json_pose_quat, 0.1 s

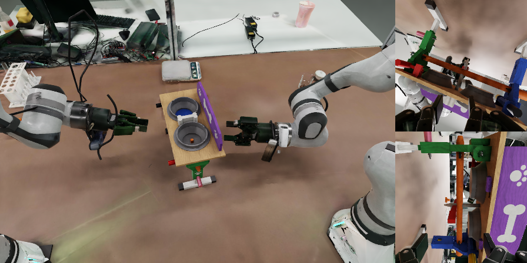R 356 -155 134, 15 99 2, -4 -1 100, 80. L 364 130 193, -8 -97 -25, 93 2 -36, 40. Camera -202 3 857, 62 -6 -79, -10 -99 0
{"right": {"position": [0.356, -0.155, 0.134], "rotation": [0.065, 0.040, 0.699, 0.711], "gripper": 0.080}, "left": {"position": [0.364, 0.130, 0.193], "rotation": [0.322, 0.466, 0.638, -0.522], "gripper": 0.040}}

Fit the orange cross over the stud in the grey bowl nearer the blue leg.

{"right": {"position": [0.349, -0.189, 0.155], "rotation": [0.029, -0.004, 0.744, 0.667]}, "left": {"position": [0.363, 0.179, 0.200], "rotation": [0.309, 0.515, 0.618, -0.508]}}
